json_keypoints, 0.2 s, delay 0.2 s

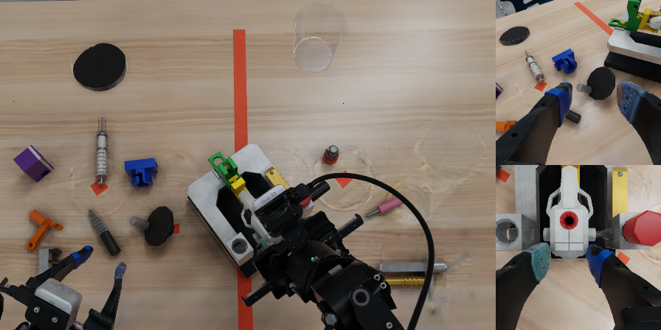R 262 -47 89, 48 31 -82, 55 -84 0, 32. L 236 165 121, 84 -44 -30, -49 -87 -8, 38. Camera 129 -4 816, 30 -1 -95, -4 -100 0
{"right": {"points": [204.2, -83.5, 188.1, 247.3, -25.0, 89.2, 275.7, -68.3, 89.5]}, "left": {"points": [135.1, 218.7, 156.6, 222.3, 140.1, 118.3, 250.4, 190.4, 122.9]}}

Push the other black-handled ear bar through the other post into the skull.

{"right": {"points": [204.2, -83.5, 188.1, 256.0, -38.3, 89.3, 267.0, -55.0, 89.4]}, "left": {"points": [130.4, 191.7, 141.3, 232.0, 138.3, 96.0, 245.6, 193.9, 97.2]}}
